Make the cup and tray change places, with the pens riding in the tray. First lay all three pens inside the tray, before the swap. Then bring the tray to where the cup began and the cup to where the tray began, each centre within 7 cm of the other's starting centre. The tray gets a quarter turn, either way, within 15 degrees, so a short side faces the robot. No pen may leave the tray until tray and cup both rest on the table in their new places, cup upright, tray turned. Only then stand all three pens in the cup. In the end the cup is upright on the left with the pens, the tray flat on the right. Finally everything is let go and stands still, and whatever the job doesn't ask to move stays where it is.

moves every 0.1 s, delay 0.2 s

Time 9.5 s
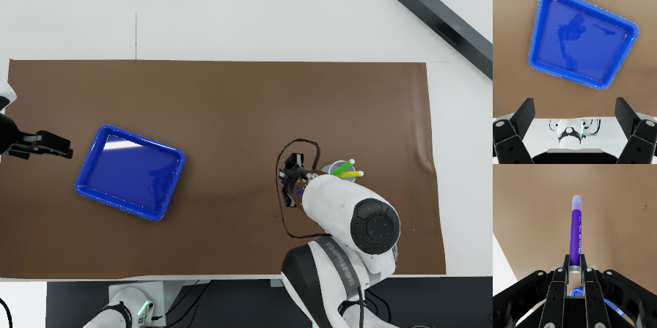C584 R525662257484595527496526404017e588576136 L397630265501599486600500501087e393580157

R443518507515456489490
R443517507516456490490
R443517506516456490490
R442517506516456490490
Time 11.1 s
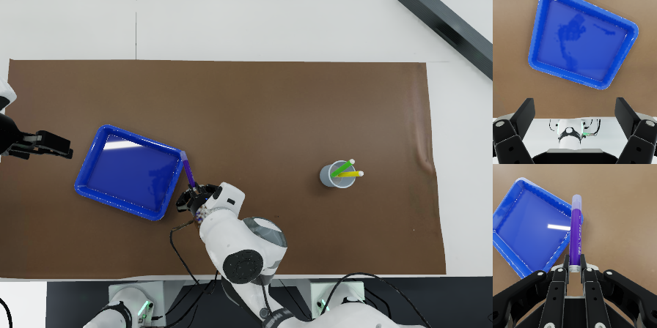C584 R460678248457580540589530536017e575583164 L397630265501599486600500501087e393580157

R408523510523462494490
R404525510522465495490
R405526511517474497490
R409527512512483499490
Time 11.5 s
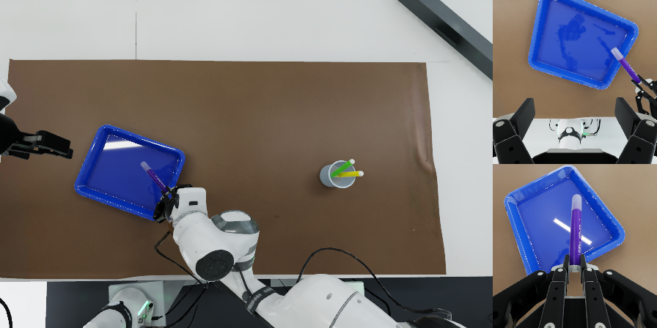C584 R439683245447576538569512572017e565591174 L397630265501599486600500501087e393580157

R421531515508491500490
R432535519506496499490
R449537523504499500490
R461537526504500500490
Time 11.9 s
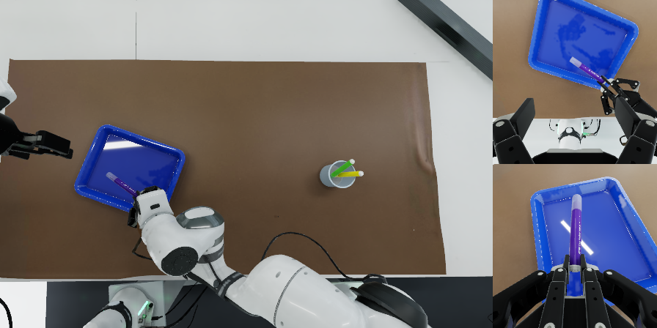C584 R416690242442573535555503584017e551604181 L397630265501599486600500501087e393580157

R474533528504500500490
R482529528504500500490
R488520525503500500490
R492512522503500500490
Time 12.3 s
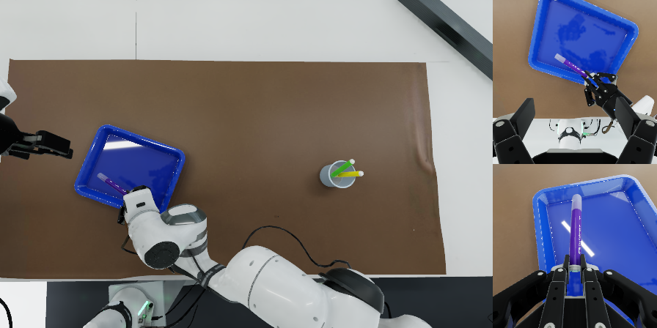C584 R405699243442573535554502584017e543614183 L397630265501599486600500501087e393580157

R494508519503500500490
R496506517
R496506517
R497507517
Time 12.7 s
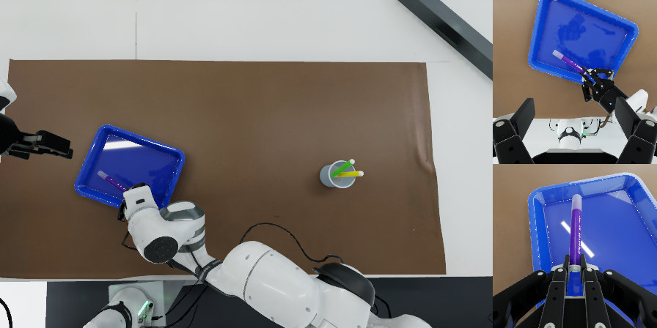C584 R404701244441573535554502584017e541618184 L397630265501599486600500501087e393580157

R497506516
R497503514
R498500510
R499497505
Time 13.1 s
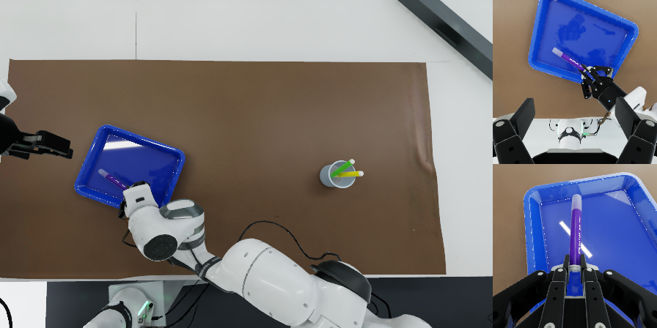C584 R404703247442573536553500585017e540620185 L397630265501599486600500501087e393580157

R499496500
R500496497
R501498496
R502499497
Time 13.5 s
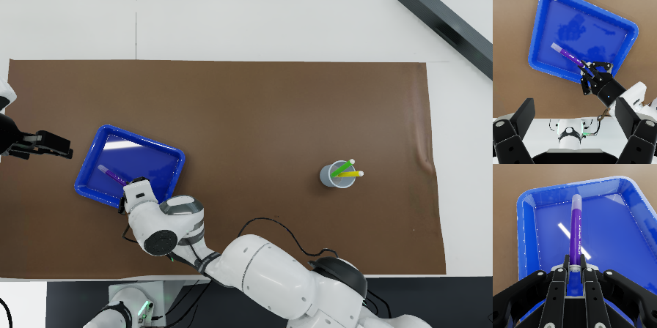C584 R403703249441572538554500584017e540622186 L397630265501599486600500501087e393580157

R503500498
R503500499
R503500499
R503500498
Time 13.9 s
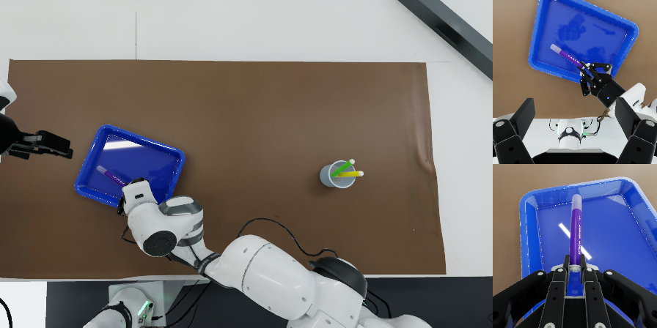C584 R402703249441572537554500584017e540622186 L397630265501599486600500501087e393580157

R502500498
R502500498
R502500498
R502500498
R502500498
R502499499
R502498499
R502498500
hold
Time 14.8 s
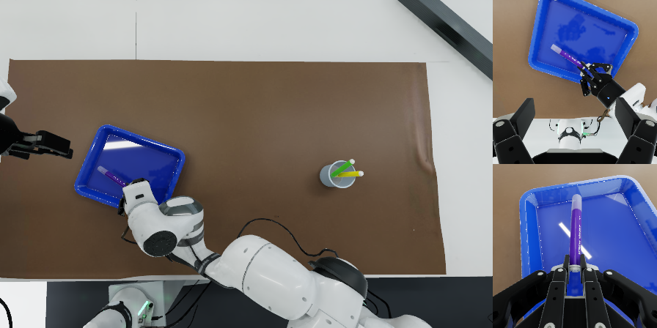C584 R403703248442572537553500585017e540622186 L397630265501599486600500501087e393580157

hold
hold
hold
hold
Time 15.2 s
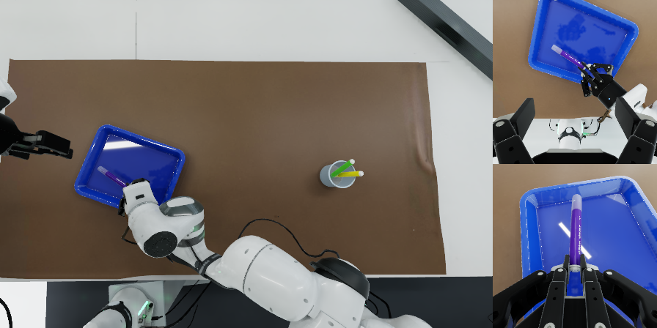C584 R403703248442572537553500585017e540621186 L397630265501599486600500501087e393580157

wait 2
R499507500
R499515500
R499519501
R497522501
R494521500
R492519499
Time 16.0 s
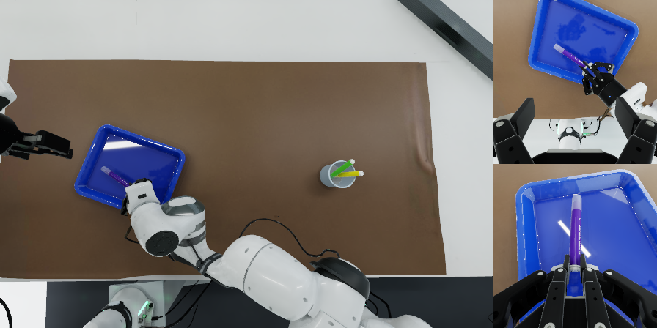C584 R405705249443573537554499584017e540621186 L397630265501599486600500501087e393580157

R491513499
R490508500
R490504501501501503517
R490502501501501503517
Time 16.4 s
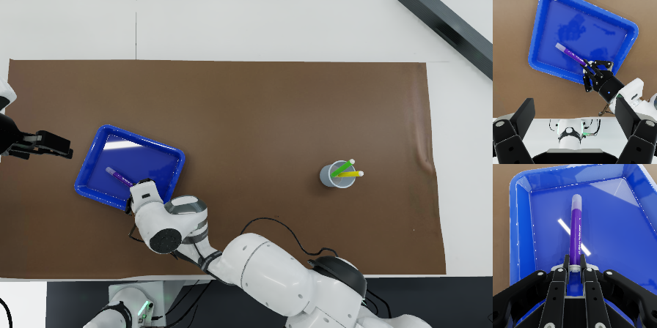C584 R406710248443574536553499585017e539623186 L397630265501599486600500501087e393580157

R490502501501501503517
R490502501501501503510
R491502502
R492502502
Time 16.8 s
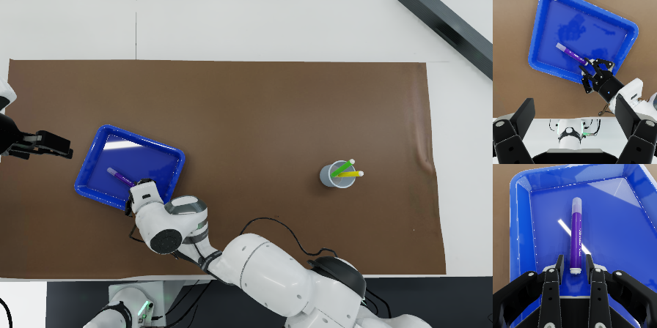C584 R405710248443573537554500584034e539623186 L397630265501599486600500501087e393580157

R494502502
R497501502
R499500502
hold
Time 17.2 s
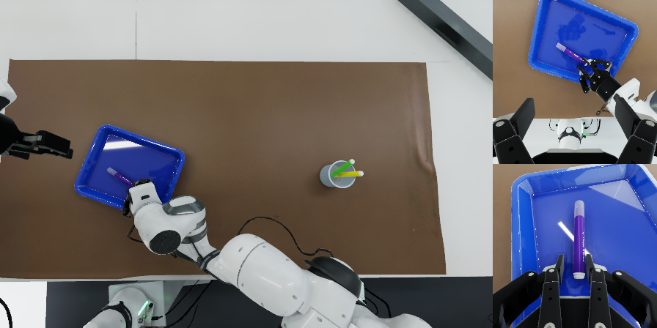C584 R403711248442572537554500584034e538625186 L397630265501599486600500501087e393580157

R501499500
R508490496
R514482491
R531467486500500497500
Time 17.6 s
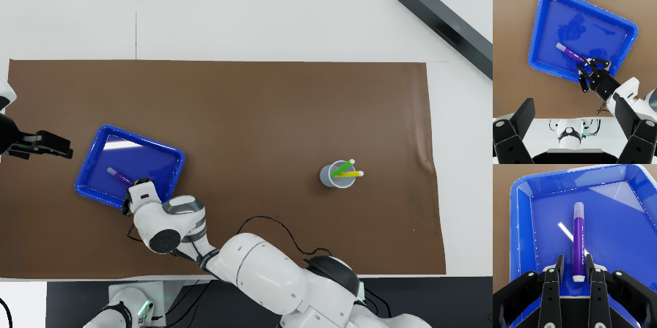C584 R403711249441572538554500584034e538626186 L397630265501599486600500501087e393580157

R549456481500500494500
R575454484501499488500
R597458487501498482500
R613471493500496475500
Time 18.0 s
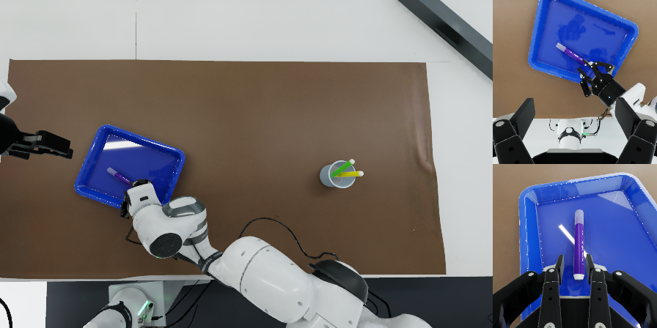C584 R405703248440571538554500584034e541619184 L397630265501599486600500501087e393580157

R619483495499494471500
R619491495497492470500
R616496493495491471500
R613497493493490472500
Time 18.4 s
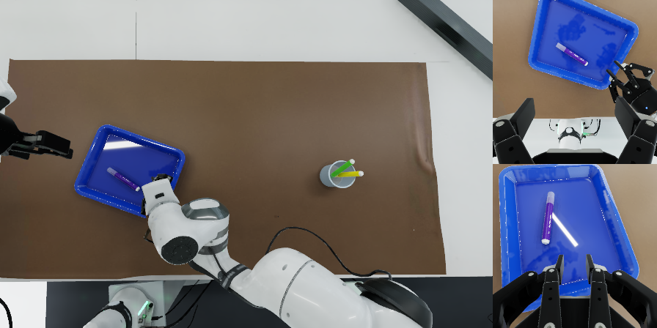C584 R431693252454580539552488585034e556601182 L397630265501599486600500501087e393580157

R611497493492490473500
R609496493490489474500
R607495492489488476500
R605495491487487478505
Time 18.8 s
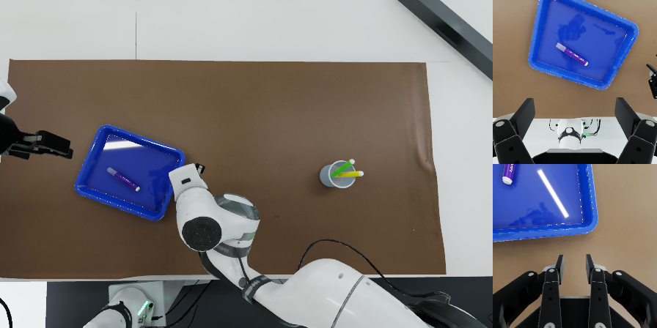C584 R460690258474591533542480589034e569591177 L397630265501599486600500501087e393580157

R604495491485487479505
R602495490483486481506
R600494490482486483500
R597494490480486486500
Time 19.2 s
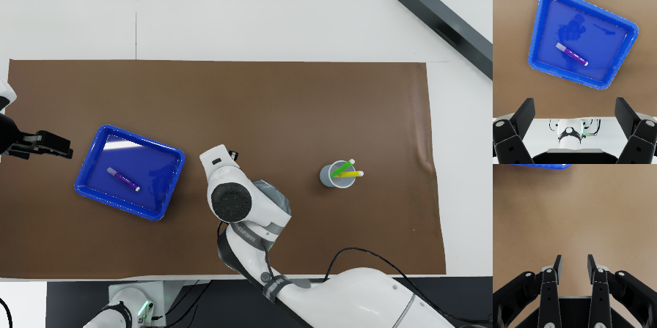C584 R490688263492597522529482594039e577585172 L397630265501599486600500501087e393580157

R595493491479486489500
R592491492477486492500
R589490494476486494500
R586490494475486497500
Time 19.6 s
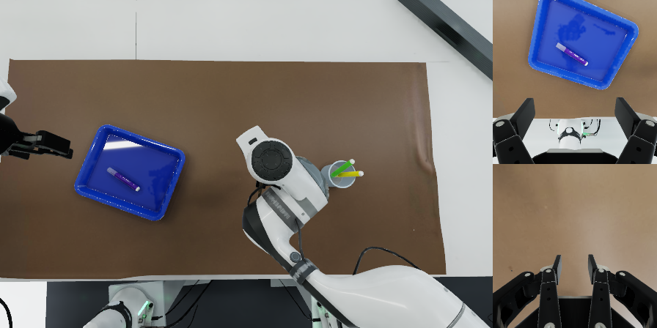C584 R520686266506600506518493598040e583583170 L397630265501599486600500501087e393580157

R582491495474486499500
R575493496474487502500
R568496498474488505500
R557498499476489507500
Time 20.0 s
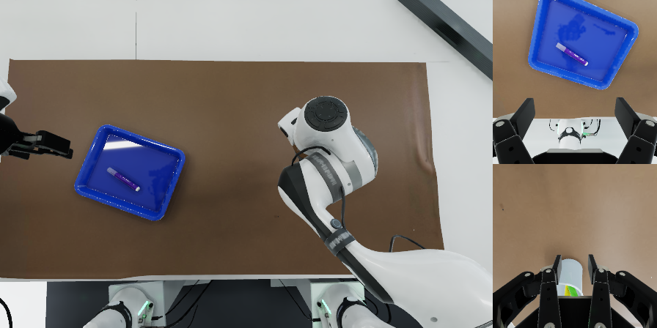C584 R551682270515598487509512599040e588584173 L397630265501599486600500501087e393580157

R549499499477490509500
R538498498480491509500
R531497497482491509500
R520497495485492509500
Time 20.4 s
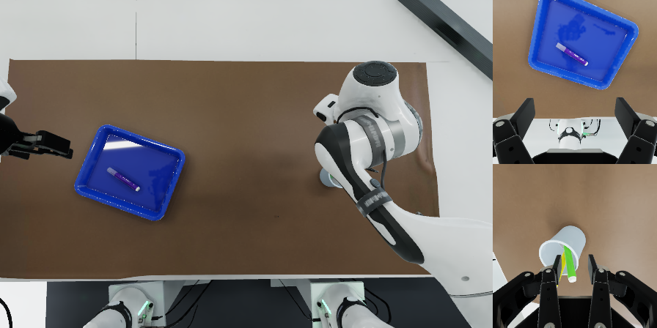C584 R573680273516594470502530595040e592588181 L397630265501599486600500501087e393580157

R512497493488493508500
R505497492490494507500
R501497490492494507500
R500497490492494506500
